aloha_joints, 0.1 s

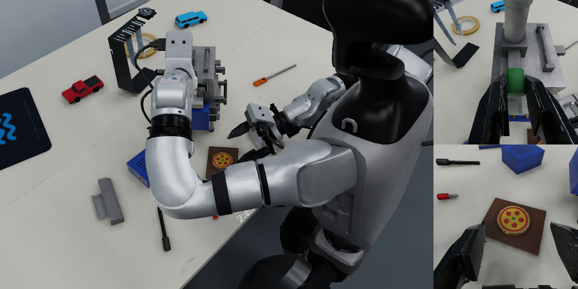R joints -32 -47 58 -34 48 28 -18, 221 27 47, 49 72 -49, 83 -56 0, 68. L joints -74 63 -41 -9 -83 51 -2, 358 36 198, 53 -67 -52, -77 -63 2, 17. Camera -78 437 711, 40 -46 -79, -75 -66 0
[-1.293, 1.092, -0.709, -0.156, -1.455, 0.896, -0.028, 0.22, -0.550, -0.815, 1.009, -0.591, 0.842, 0.481, -0.313, 0.85]

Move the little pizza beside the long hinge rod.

[-1.322, 1.053, -0.727, -0.121, -1.433, 0.903, -0.029, 0.00, -0.550, -0.815, 1.009, -0.591, 0.842, 0.481, -0.313, 0.86]
